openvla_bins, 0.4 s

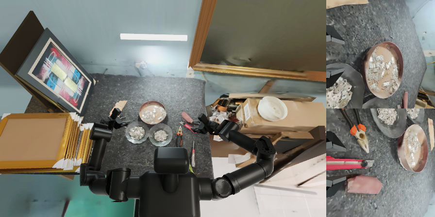R 236 138 1365, -59 1 81, 57 -70 43, 46. L -278 90 1356, 56 -10 82, 67 64 -38, 44. Camera 1300, 2 -52 -86

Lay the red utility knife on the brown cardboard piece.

128 131 133 128 128 128 111 128 128 128 128 128 128 104
